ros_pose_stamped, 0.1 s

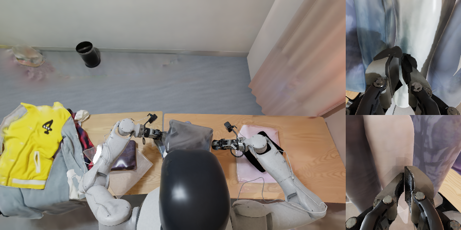R 360 -192 230, 15 89 -43, -7 -43 -90, 0. L 413 78 223, -6 -90 -43, -2 -43 90, 0. Camera 77 26 1247, 42 1 -91, -1 -100 -1
right_pose: {position: {x: 0.3599, y: -0.1921, z: 0.2303}, orientation: {x: -0.843, y: 0.068, z: -0.044, w: 0.532}}
right_gripper: {position: 0.0000}
left_pose: {position: {x: 0.4127, y: 0.0778, z: 0.2234}, orientation: {x: 0.847, y: -0.026, z: -0.021, w: 0.531}}
left_gripper: {position: 0.0000}

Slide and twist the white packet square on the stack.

right_pose: {position: {x: 0.3434, y: -0.1814, z: 0.2336}, orientation: {x: -0.840, y: 0.060, z: -0.040, w: 0.538}}
left_pose: {position: {x: 0.4146, y: 0.0680, z: 0.2282}, orientation: {x: 0.838, y: -0.052, z: -0.036, w: 0.542}}
